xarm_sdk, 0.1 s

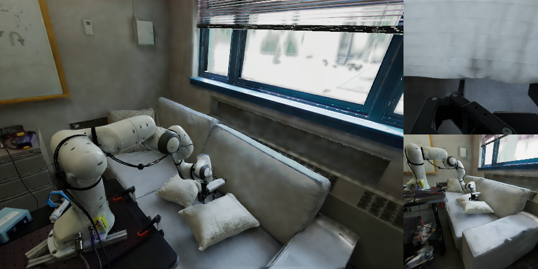R 647 -8 66, -2 -28 -96, -100 6 0, 88. Camera -69 -669 1050, 61 66 -44, 75 -66 5
arm.set_servo_cartesian([646.7, -8.0, 66.5, 179.8, -16.6, -93.3])
arm.set_gripper_position(849)

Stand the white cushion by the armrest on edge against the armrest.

arm.set_servo_cartesian([639.7, -46.7, 66.3, 181.0, -21.5, -90.7])
